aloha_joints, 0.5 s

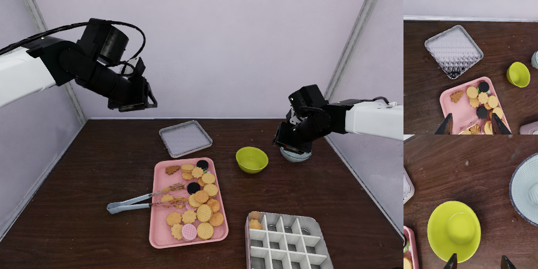R joints 20 96 73 -33 1 36, 408 -256 132, 52 16 -84, -19 -94 -30, 42. L joints -32 100 108 -54 1 -25, 398 148 291, 57 -38 -72, -23 -92 31, 39. Camera -80 3 575, 78 0 -63, 0 -100 0
[-0.556, 1.752, 1.885, -0.934, 0.023, -0.439, 0.42, 0.356, 1.679, 1.275, -0.573, 0.023, 0.625, 0.44]

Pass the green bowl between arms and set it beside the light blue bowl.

[-0.556, 1.752, 1.885, -0.934, 0.023, -0.439, 0.43, 0.358, 1.673, 1.270, -0.563, 0.025, 0.627, 0.45]
